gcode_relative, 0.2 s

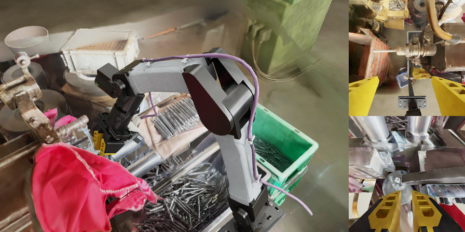R 367 -121 102, 2 64 -77, -100 1 -1, 17. L 280 353 296, 46 -1 -89, 0 -100 1, 93. Camera -102 4 706, 53 -43 -73, -63 -78 -1

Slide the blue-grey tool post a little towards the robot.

T1 G91 G1 X-19.4 Y0.6 Z-2.8 A0.1 B3.6 C0.3 S16.3
